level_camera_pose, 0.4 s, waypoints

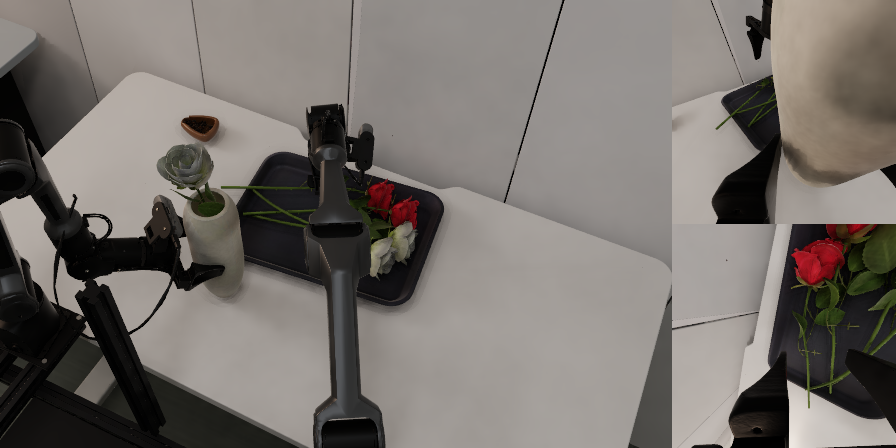R -14 1074 996, 3 92 38, -10 39 -92, 70. L -225 1070 792, 82 43 37, 41 0 -91, 93. Camera 1205, 0 78 62, 100 0 0
R496769499503592538490539408070 L444768448582543537541500409093

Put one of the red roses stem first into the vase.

R511786504504593538488538408047 L444768448582543538542500409052
